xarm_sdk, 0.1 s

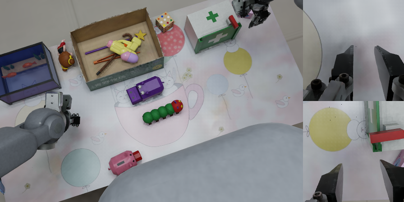R 477 -416 218, 0 0 -100, 100 8 0, 40. L 379 226 78, 25 -10 -96, -34 -94 1, 22. Camera 99 33 1221, 21 -7 -97, -31 -95 0
right.set_servo_cartesian([476.6, -416.5, 217.8, -179.9, 0.1, 94.9])
right.set_gripper_position(384)
left.set_servo_cartesian([378.6, 225.7, 77.6, 179.6, -15.5, -19.8])
left.set_gripper_position(209)

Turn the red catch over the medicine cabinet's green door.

finish()
